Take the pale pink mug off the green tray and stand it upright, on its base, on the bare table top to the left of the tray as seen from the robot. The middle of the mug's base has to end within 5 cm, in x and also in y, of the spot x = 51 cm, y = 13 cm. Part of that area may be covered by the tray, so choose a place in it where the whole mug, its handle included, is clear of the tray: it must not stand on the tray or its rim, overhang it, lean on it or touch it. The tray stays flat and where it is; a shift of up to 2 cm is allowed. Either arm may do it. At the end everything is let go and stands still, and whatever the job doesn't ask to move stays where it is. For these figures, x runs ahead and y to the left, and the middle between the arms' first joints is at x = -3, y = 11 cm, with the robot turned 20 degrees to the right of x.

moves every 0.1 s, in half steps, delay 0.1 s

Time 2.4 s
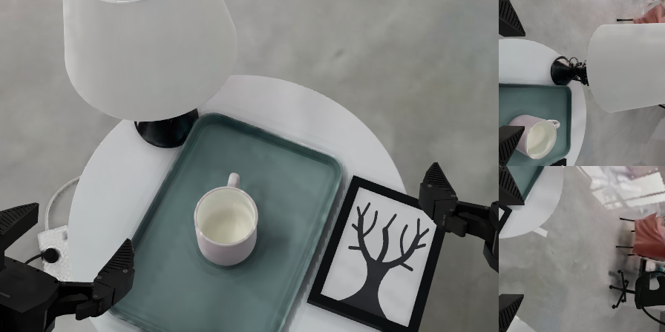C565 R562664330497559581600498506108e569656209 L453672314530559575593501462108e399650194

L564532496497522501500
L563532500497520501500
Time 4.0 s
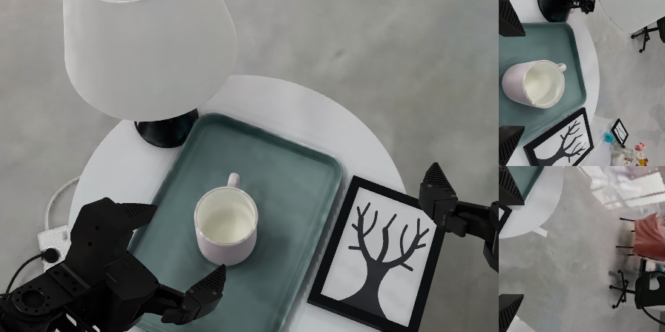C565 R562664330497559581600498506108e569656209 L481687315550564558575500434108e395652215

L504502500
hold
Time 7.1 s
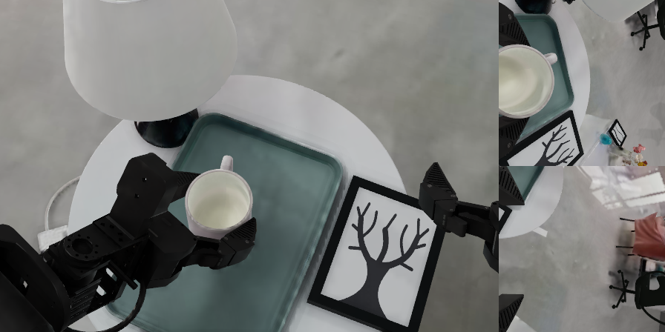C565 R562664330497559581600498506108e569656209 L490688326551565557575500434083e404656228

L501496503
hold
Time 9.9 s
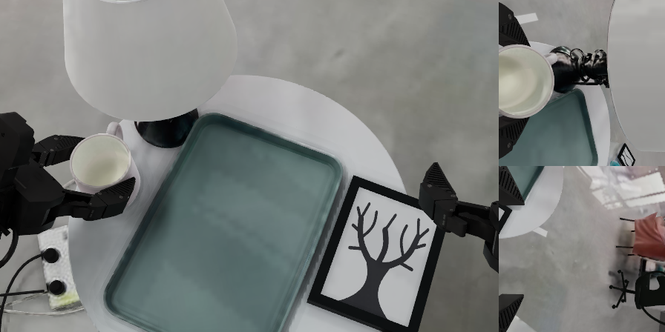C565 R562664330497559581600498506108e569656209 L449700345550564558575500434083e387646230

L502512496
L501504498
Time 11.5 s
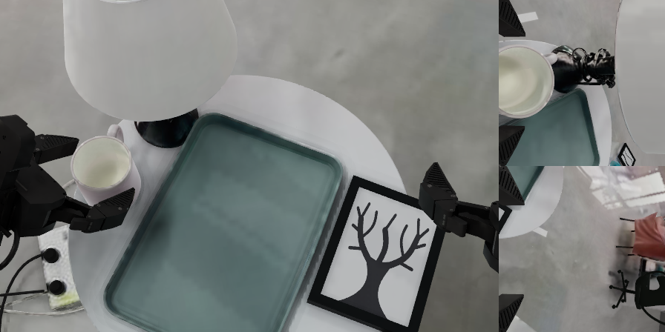C565 R562664330497559581600498506108e569656209 L449702344551564557575500434108e387646229

L464446464
L457430456
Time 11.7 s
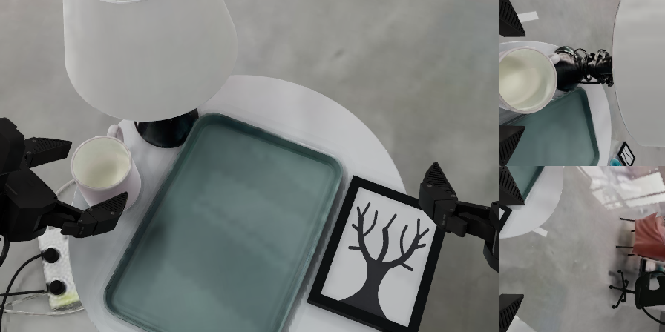C565 R562664330497559581600498506108e569656209 L447698341551564557575499433108e384644227

L454418457
L460414460
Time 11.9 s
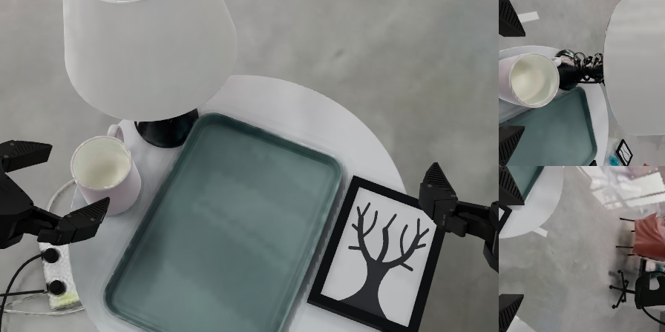C565 R562664330497559581600498506108e569656209 L443693338551564557575499433108e381642223

L475448479
L491482496
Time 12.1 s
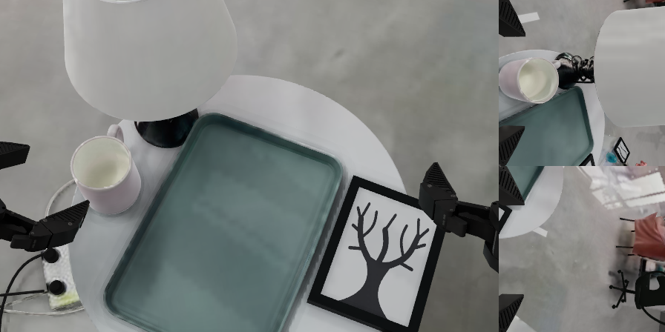C565 R562664330497559581600498506108e569656209 L439683333551564557575499434108e377638219

hold
hold
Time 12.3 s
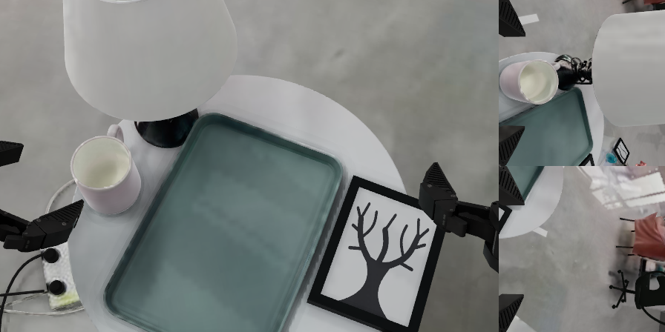C565 R562664330497559581600498506108e569656209 L438682333551564557575500434108e376637218

hold
hold
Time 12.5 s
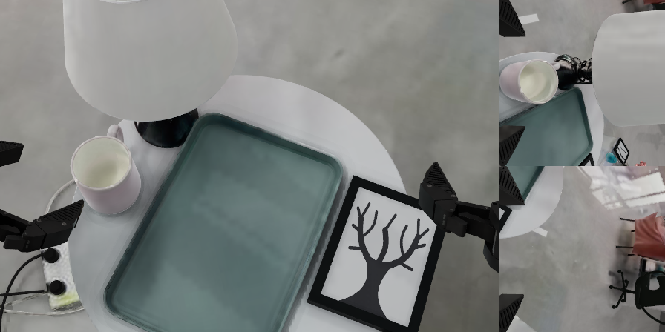C565 R562664330497559581600498506108e569656209 L438682333551564557575500434108e376637218

hold
hold
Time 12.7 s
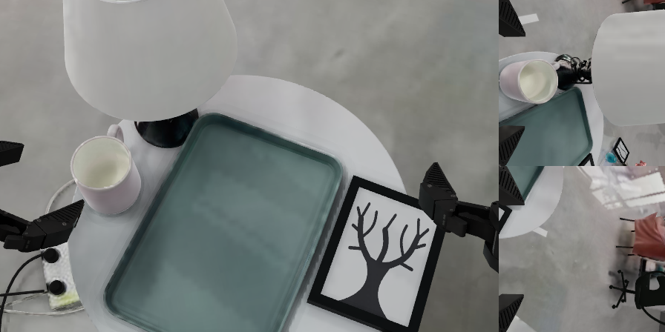C565 R562664330497559581600498506108e569656209 L438682333551564557575500434108e376637218

hold
hold
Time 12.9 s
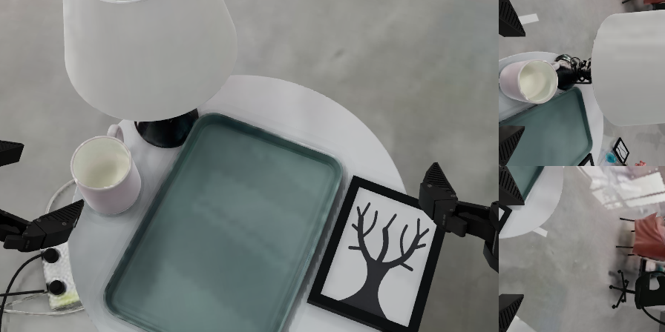C565 R562664330497559581600498506108e569656209 L438682333551564557575500434108e376637218

hold
hold
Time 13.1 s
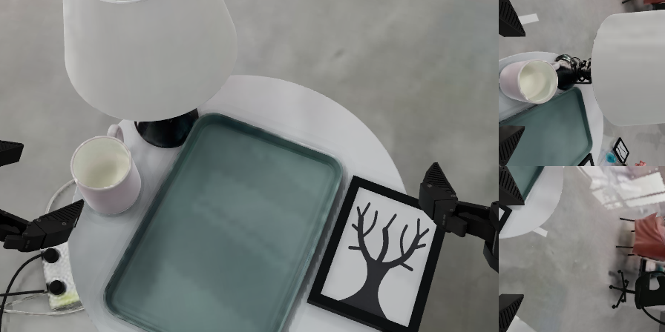C565 R562664330497559581600498506108e569656209 L438682333551564557575500434108e376637218

hold
hold
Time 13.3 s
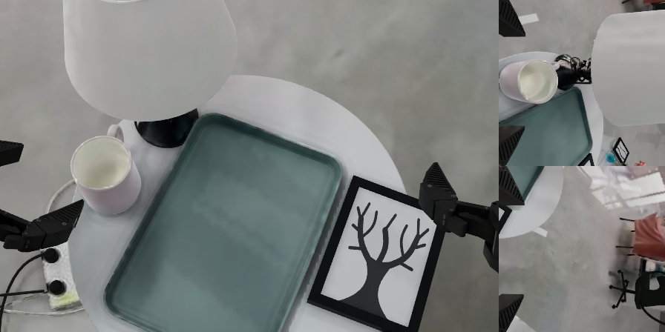C565 R562664330497559581600498506108e569656209 L438682333551564557575500434108e376637218

hold
hold
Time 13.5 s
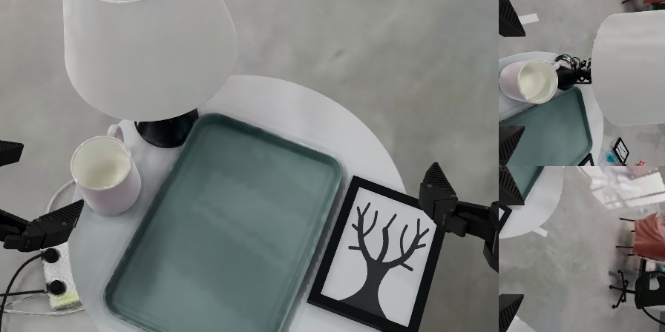C565 R562664330497559581600498506108e569656209 L438682333551564557575500434108e376637218

done
